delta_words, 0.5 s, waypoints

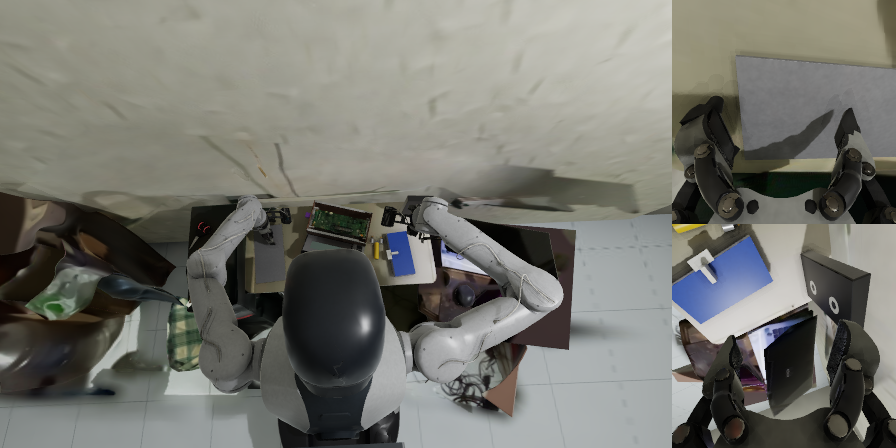R 263 1089 362, -2 97 26, 24 -25 94, 84. L -307 1316 386, 13 99 -7, 25 -10 -96, 96. Camera 1280, -1 95 31, 100 2 0

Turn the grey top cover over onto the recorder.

R right 0 tipaway 0 open 1 L left 1 down 5 tipaway 0 open 1
